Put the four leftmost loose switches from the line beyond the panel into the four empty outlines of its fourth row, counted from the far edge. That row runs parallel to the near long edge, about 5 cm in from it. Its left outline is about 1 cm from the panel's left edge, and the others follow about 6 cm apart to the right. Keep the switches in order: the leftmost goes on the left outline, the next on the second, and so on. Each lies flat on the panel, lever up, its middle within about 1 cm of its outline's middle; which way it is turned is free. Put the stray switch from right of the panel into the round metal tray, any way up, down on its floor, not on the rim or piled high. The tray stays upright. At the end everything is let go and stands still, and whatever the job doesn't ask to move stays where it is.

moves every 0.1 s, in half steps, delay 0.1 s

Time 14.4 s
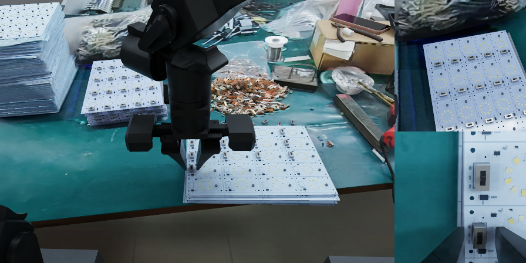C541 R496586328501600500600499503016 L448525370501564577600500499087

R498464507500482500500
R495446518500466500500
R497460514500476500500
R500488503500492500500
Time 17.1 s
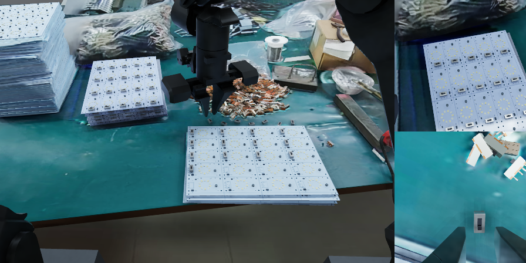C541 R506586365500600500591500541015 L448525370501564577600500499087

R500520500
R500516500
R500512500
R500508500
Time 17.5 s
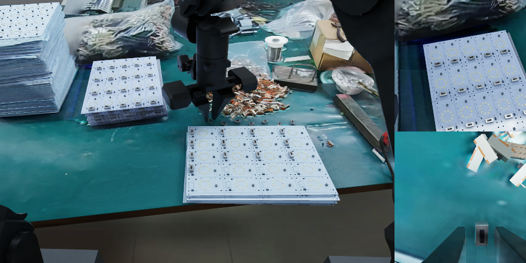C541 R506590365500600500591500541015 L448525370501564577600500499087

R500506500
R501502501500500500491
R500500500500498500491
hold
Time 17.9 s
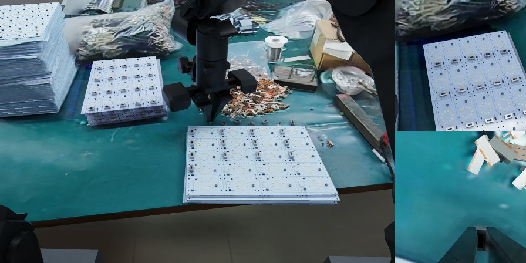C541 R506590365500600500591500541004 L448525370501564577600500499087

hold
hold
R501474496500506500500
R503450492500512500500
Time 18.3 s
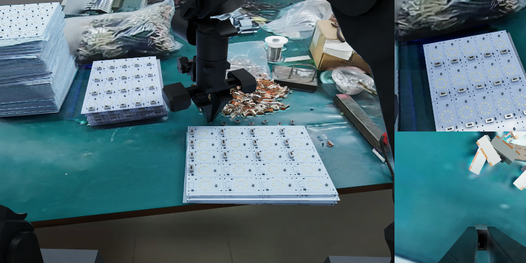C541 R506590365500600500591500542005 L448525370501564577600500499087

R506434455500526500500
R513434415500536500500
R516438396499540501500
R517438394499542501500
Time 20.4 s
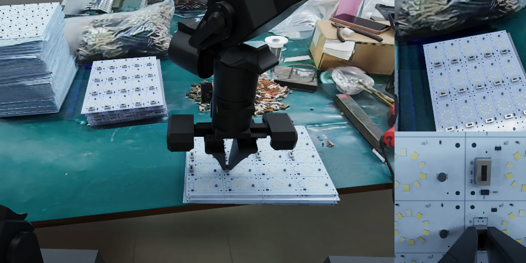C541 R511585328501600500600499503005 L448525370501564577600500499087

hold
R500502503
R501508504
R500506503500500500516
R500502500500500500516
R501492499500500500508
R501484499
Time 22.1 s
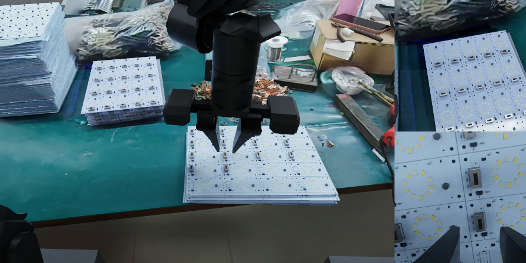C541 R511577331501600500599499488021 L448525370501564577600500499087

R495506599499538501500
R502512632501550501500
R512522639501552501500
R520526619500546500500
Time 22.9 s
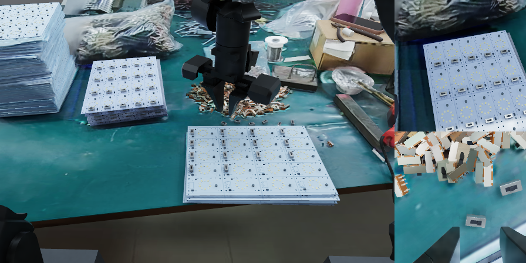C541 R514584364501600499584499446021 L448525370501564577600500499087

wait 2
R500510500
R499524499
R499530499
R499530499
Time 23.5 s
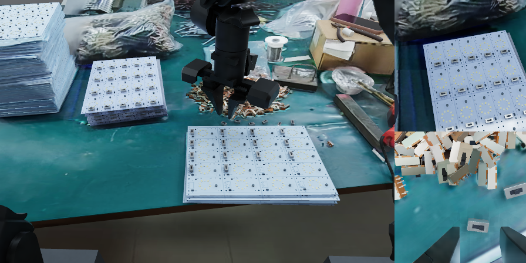C541 R514586364501600500584499447021 L448525370501564577600500499087

R500520500
R501514499
R500508500
R500506500
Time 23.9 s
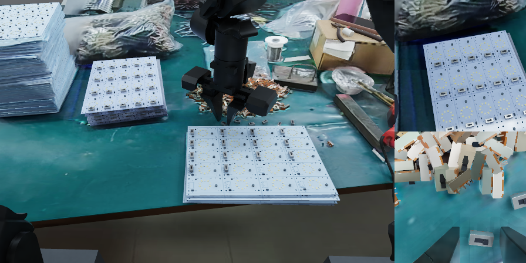C541 R514590364501600500585499447021 L448525370501564577600500499087

R499502499500500500488
R500502497500498500488
hold
hold
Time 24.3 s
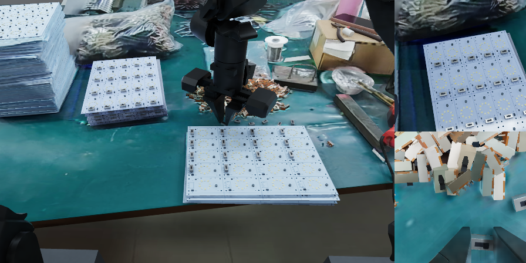C541 R514591364501600500585499447010 L448525370501564577600500499087

hold
hold
R501474496500494500500
R502448493500488500500
R516434456501474499500
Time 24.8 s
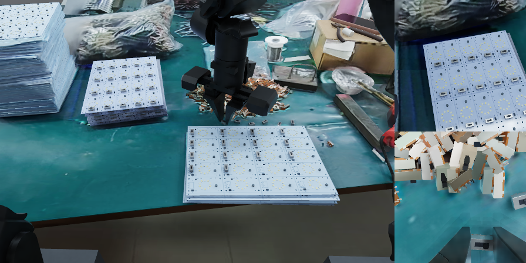C541 R514588364501600500586499449010 L448525370501564577600500499087

R531436420500464497500
R536438402499460499500
R536438402500460500500
R521462441500476500500
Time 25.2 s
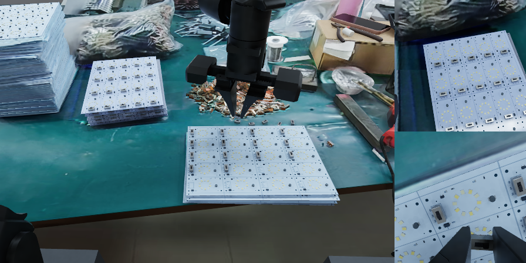C541 R519574349501600500596499471010 L448525370501564577600500499087

R506488480500490500500
hold
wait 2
R501506496500498500500
R507524479501490499500
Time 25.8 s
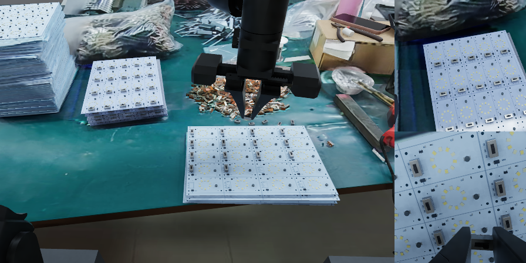C541 R521571344501600500598499478010 L448525370501564577600500499087

R513544459500478500500
R518558444500470500500
R522562440500470500500
R522556445500474500500
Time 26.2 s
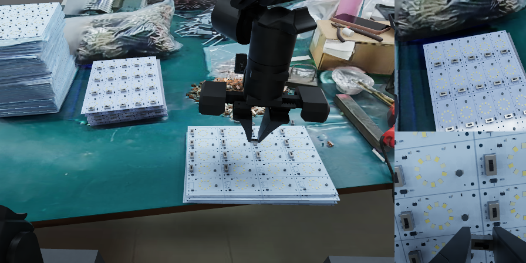C541 R524579335501600500600499493010 L448525370501564577600500499087

R515536463500484500500
R507514485500494500500
hold
hold
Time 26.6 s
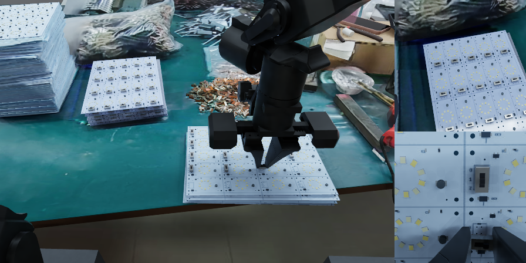C541 R527585328501600500600499503010 L448525370501564577600500499087

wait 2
R499504501
R497508500
R499506499500500500510
R500502500500500500510
R501492499499500499506
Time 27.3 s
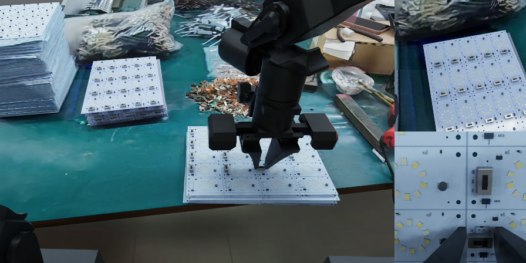C541 R526586329500600500600500503018 L448525370501564577600500499087

R500482500
R500462508500516500500
R498446516500532500500
R498460513500526500500
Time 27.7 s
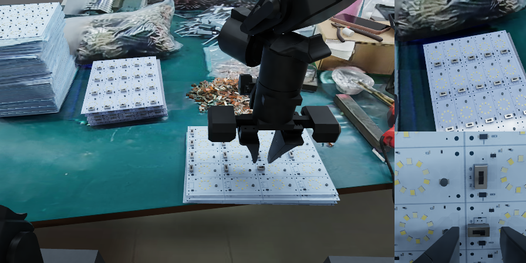C541 R526581330501600499600499497021 L448525370501564577600500499087

R499486504500510500500
hold
hold
hold
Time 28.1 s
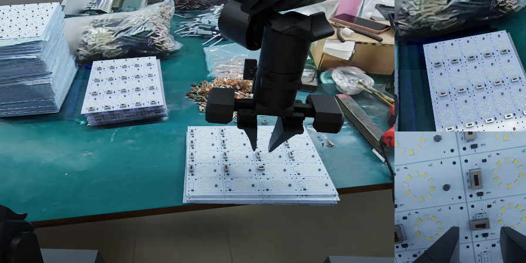C541 R526577331501600500599499488021 L448525370501564577600500499087

hold
R498500510
R492498535
R482498568
R477502594
R480508609
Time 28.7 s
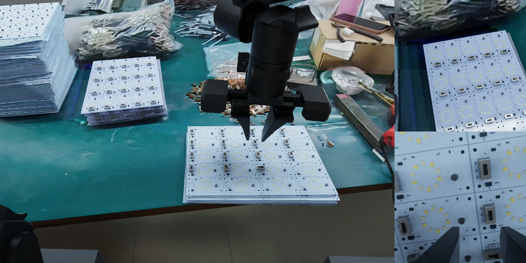C541 R524578340501600499599499488021 L448525370501564577600500499087

R485516611
R488522603
R494522583503500500500
R499516551
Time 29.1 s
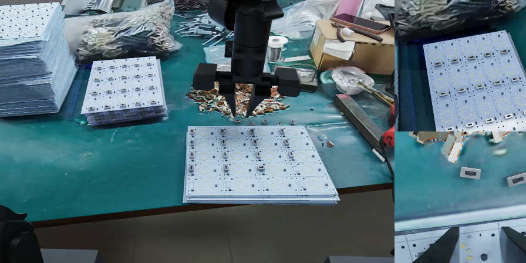C541 R521582361501600499599499488021 L448525370501564577600500499087

R501508521
R500502506
hold
hold
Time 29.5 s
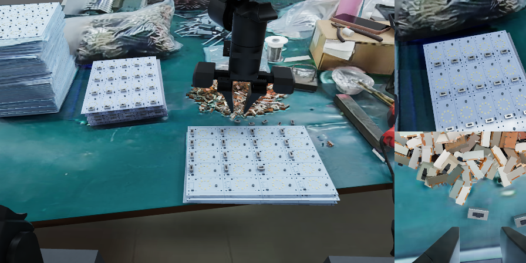C541 R521584365500600500599500488021 L448525370501564577600500499087

hold
R500510500
R501522501
R501530501
R500530500
R500520500
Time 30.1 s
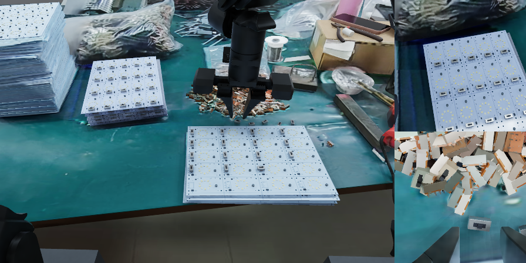C541 R521588365500600500599499488021 L448525370501564577600500499087

R500514500
R500506500
hold
R499500499500500500488
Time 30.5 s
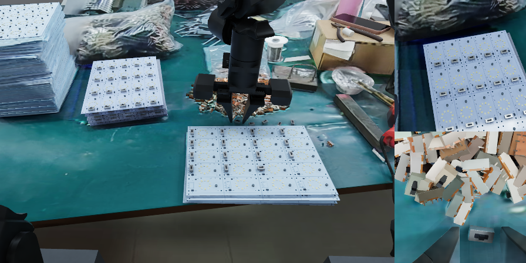C541 R521590365500600500599499488021 L448525370501564577600500499087

R499500501500500500488
R500500500
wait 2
R503476497500494500500
R504448493500488500500
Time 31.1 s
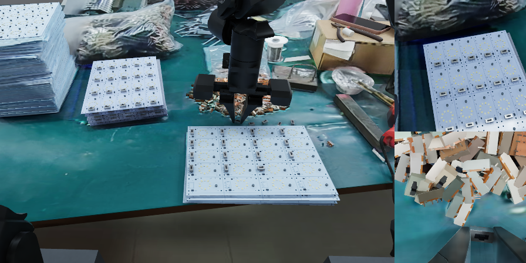C541 R521590365500600500599500489011 L448525370501564577600500499087

R522434459500480500500
R542434426500476500500
R551438409500484500500
R551438409
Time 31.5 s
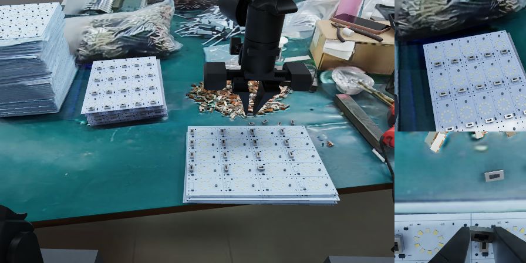C541 R526577355501600500600499502011 L448525370501564577600500499087

R531462445
R510488482
hold
hold
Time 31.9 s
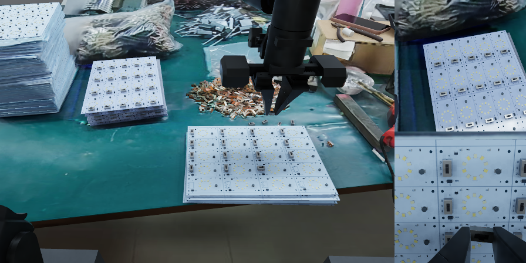C541 R532570346500600500600500503011 L448525370501564577600500499087

hold
R503504494
R509514483
R519526468
R528538454
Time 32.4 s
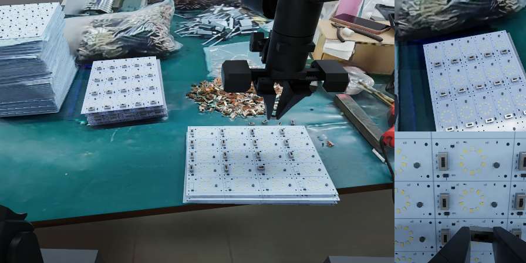C541 R533572344500600500600500503011 L448525370501564577600500499087

R532546444
R532550441
R529548444
R525538454
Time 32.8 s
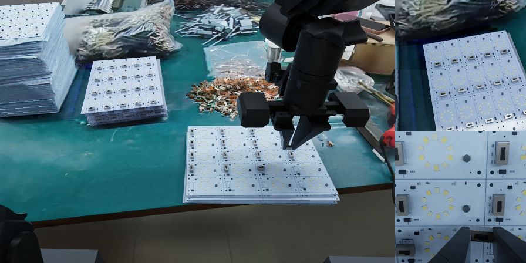C541 R539581333500600500600500503011 L448525370501564577600500499087

R516524471
R506510489
hold
hold
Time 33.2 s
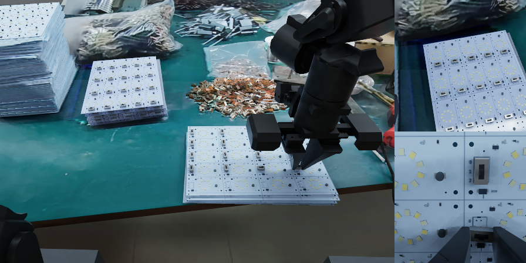C541 R542585328500600500600500503011 L448525370501564577600500499087

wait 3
R499502501
R499508501
R500506500499500499510
R500504497499500499510
R500492500500500500505
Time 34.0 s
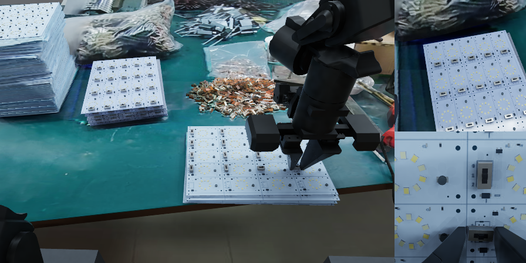C541 R541586328500600500600500503019 L448525370501564577600500499087

R501484499
R506462506500516500500
R510446513499532501500
R508462511500526500500
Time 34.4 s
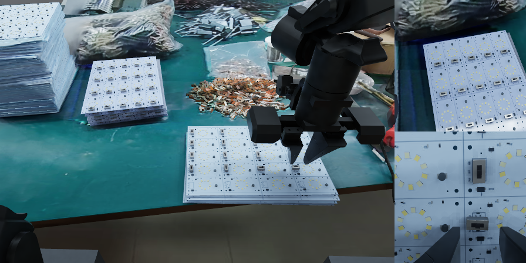C541 R542581329500600500600500497020 L448525370501564577600500499087

R503488503500510500500
hold
hold
hold
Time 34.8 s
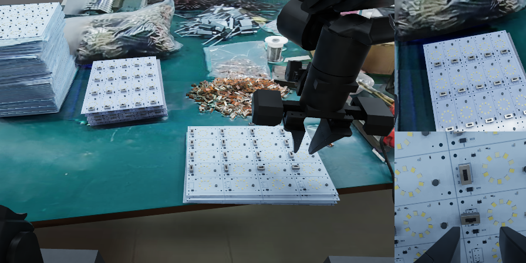C541 R543577330500600500599500488020 L448525370501564577600500499087

hold
R504500504499506499500
R515504519500524500500
R529506536500548500500
R543510547499568501500
R556514555499582501500
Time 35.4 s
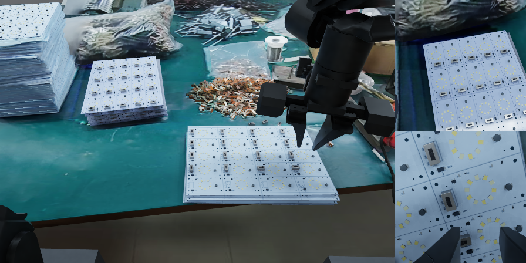C541 R547578334500600499594500467020 L448525370501564577600500499087

R565516556501588501500
R568518551500584500500
R566518542500576500500
R556514532500562500500
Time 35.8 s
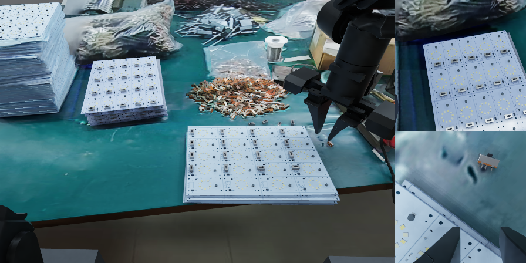C541 R560582345500600499560499420020 L448525370501564577600500499087

R536510518500540500500
R514504509500514500500
hold
hold
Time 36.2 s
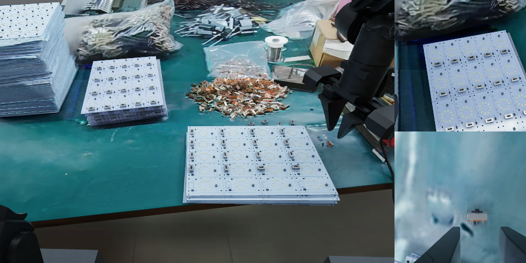C541 R566584348500600499540499408020 L448525370501564577600500499087

hold
hold
R500508500500502500500
R500516500500506500500
R500520497
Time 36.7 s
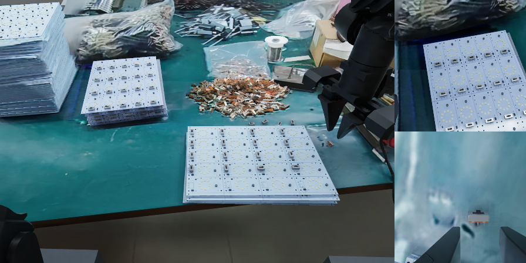C541 R566584348500600499540499408020 L448525370501564577600500499087

R501520499
R500520500
R500520500
R500516500
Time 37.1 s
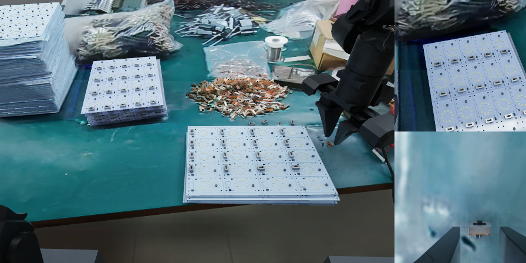C541 R566588348500600499538499408020 L448525370501564577600500499087

R500512500
R500506500
R500504500
R501502499500498500488
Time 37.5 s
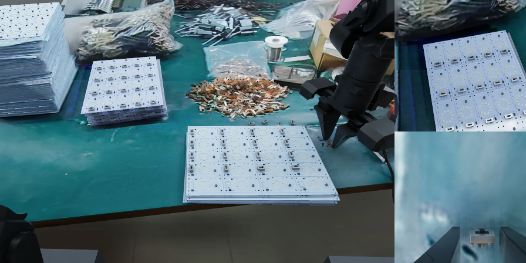C541 R566590348500600499538499408020 L448525370501564577600500499087

R501502499500498500488
R499502499
R499500499
hold
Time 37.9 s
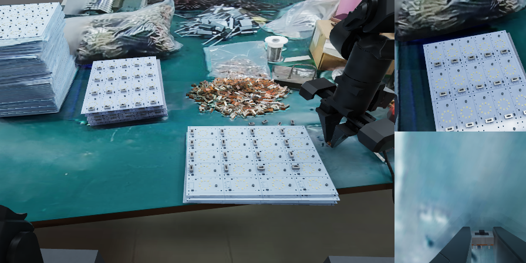C541 R566590348500600499539499408010 L448525370501564577600500499087

hold
R503474503503496497500
R503448503503490494500
R523434539510480487500
R544434572513470482500
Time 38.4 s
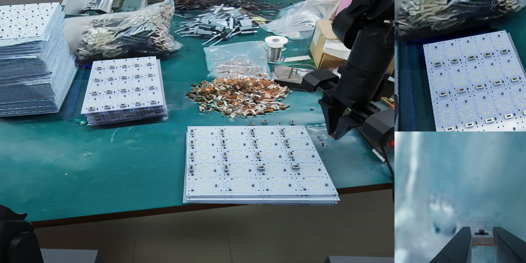C541 R567584349503600501543500410010 L448525370501564577600500499087

R555432589516468479500
R554434587513466479500
R532460553509480489500
R511486517503494497500
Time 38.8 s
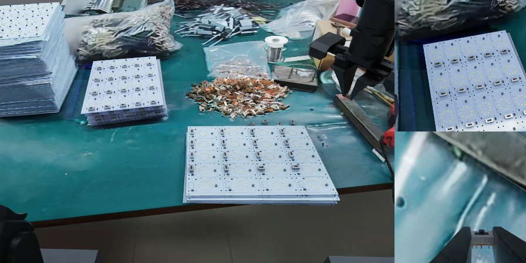C541 R576572366514598512562501421010 L448525370501564577600500499087

R500504497
hold
hold
hold
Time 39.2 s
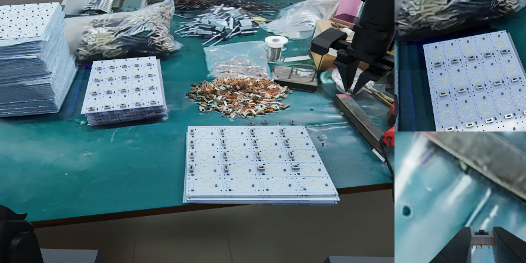C541 R577572366514598513562501422010 L448525370501564577600500499087

hold
R506500509501498499500
R516496537504492496500
R531496570507488493500
R548496596507482490500
R560500603507480487500
